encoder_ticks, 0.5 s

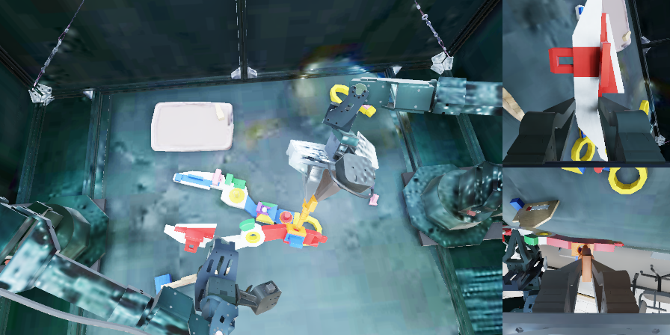R joints -22 -5 20 46 74 -119, -9 -96 219, -61 34 -72, -19 -94 -28, 10. L joints -30 21 2 40 94 -18, -69 92 152, 75 -3 -66, 62 -35 71, 24. Camera -168 27 795, 37 -3 -93, -9 -100 -1
1798,1990,2271,2574,2891,695,10,1703,2287,2075,2507,3114,1845,24

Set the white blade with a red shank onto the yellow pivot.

1802,2001,2263,2579,2891,885,0,1702,2287,2076,2508,3113,1845,11
